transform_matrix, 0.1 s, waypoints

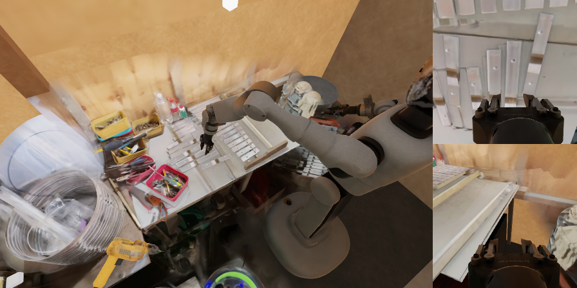R 385 -319 150, 77 28 -57, 34 -94 1, 45. L 535 507 86, 1 25 -97, -100 -8 -3, 45. Camera -75 755 1079, 51 -28 -81, -49 -87 -1
right matrix: 0.534 0.342 0.773 0.385 0.199 -0.940 0.278 -0.319 0.822 0.006 -0.570 0.150; gripper: 0.045
left matrix: 0.086 -0.996 0.012 0.535 -0.966 -0.080 0.245 0.507 -0.243 -0.033 -0.969 0.086; gripper: 0.045

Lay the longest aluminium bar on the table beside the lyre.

right matrix: 0.533 0.341 0.774 0.385 0.196 -0.940 0.280 -0.319 0.823 0.002 -0.568 0.150; gripper: 0.046
left matrix: 0.058 -0.998 0.000 0.532 -0.964 -0.056 0.262 0.528 -0.261 -0.015 -0.965 0.076; gripper: 0.046
